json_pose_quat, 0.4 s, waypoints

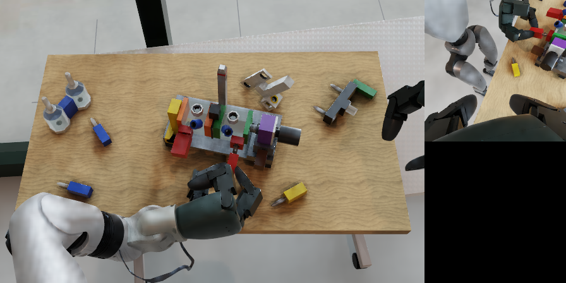R 278 -220 248, -34 59 -74, 92 36 -13, 41, tips -28 53 125, -26 100 122, -53 37 50. L 293 -3 152, 94 -24 -23, -24 -97 1, 14, tips 16 70 117, 19 90 114, 49 35 46. Camera 1 3 803, 46 3 -89, 1 -100 -3
{"right": {"position": [0.278, -0.220, 0.248], "rotation": [0.330, -0.545, -0.756, -0.150], "gripper": 0.041, "thumb": [-0.028, 0.053, 0.125], "index": [-0.026, 0.100, 0.122], "middle": [-0.053, 0.037, 0.050]}, "left": {"position": [0.293, -0.003, 0.152], "rotation": [0.082, 0.779, -0.093, 0.615], "gripper": 0.014, "thumb": [0.016, 0.070, 0.117], "index": [0.019, 0.090, 0.114], "middle": [0.049, 0.035, 0.046]}}

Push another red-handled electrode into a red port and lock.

{"right": {"gripper": 0.045, "thumb": [-0.027, 0.053, 0.125], "index": [-0.026, 0.099, 0.122]}, "left": {"position": [0.296, -0.005, 0.157], "rotation": [0.094, 0.819, -0.082, 0.561], "gripper": 0.000, "index": [0.019, 0.091, 0.115]}}
